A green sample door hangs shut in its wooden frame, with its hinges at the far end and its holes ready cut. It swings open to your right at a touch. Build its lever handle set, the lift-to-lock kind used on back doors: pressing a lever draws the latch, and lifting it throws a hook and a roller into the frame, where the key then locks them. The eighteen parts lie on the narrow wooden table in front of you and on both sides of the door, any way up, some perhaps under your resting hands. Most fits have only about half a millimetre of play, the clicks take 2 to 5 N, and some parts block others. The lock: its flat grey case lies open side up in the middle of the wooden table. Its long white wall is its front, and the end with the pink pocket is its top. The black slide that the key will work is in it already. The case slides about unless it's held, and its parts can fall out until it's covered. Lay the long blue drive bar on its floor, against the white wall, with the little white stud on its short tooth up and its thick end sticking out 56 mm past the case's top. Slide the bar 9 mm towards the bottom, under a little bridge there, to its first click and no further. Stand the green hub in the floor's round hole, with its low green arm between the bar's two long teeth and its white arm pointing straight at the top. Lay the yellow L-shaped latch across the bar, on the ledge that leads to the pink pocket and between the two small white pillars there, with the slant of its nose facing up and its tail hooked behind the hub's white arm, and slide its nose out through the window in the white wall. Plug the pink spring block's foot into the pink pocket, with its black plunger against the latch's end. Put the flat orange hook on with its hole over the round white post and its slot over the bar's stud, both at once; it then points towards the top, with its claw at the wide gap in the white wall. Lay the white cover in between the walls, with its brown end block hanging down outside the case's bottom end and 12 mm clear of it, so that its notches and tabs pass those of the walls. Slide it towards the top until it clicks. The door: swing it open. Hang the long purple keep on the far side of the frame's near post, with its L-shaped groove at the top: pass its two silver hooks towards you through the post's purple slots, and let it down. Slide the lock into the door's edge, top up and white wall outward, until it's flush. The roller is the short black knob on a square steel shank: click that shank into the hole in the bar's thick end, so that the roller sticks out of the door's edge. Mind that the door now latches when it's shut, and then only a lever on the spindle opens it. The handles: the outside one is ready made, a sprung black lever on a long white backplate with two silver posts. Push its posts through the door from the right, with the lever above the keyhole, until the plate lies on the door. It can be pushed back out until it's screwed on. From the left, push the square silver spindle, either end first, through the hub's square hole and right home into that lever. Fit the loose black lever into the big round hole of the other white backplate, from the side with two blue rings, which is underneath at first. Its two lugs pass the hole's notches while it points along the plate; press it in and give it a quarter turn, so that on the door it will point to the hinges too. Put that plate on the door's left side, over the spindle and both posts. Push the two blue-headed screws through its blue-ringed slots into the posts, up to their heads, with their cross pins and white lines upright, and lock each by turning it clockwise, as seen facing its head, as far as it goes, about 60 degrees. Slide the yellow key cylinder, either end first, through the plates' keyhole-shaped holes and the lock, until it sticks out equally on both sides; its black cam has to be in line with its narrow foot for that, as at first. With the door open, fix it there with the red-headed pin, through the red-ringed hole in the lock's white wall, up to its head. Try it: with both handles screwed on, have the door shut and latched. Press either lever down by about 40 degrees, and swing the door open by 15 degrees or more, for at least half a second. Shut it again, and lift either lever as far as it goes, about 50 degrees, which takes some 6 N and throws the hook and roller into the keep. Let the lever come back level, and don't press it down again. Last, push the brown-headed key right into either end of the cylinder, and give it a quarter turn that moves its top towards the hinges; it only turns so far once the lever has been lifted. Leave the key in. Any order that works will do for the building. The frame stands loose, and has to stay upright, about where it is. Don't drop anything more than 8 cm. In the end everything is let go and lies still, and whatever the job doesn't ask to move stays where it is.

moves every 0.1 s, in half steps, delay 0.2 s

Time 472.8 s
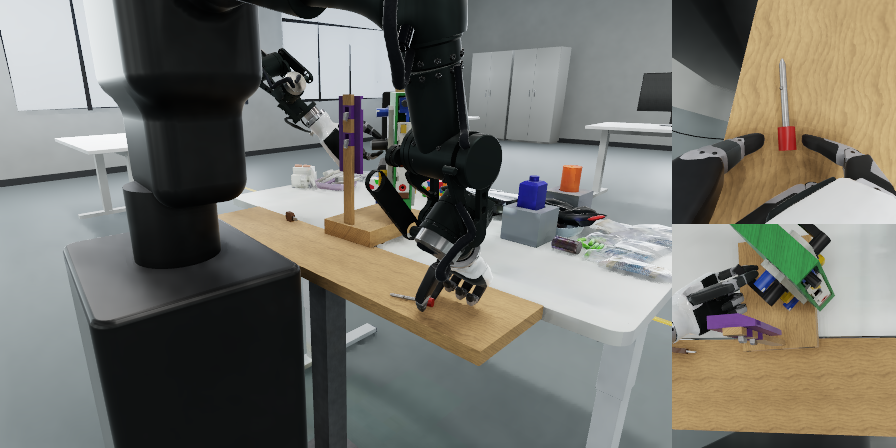C517 R539584408465590527559498581031e524481357 L527532510592501461518587545035e432465542

R499500502500500500492
R499500502500500500492
R500500500500500500492
hold
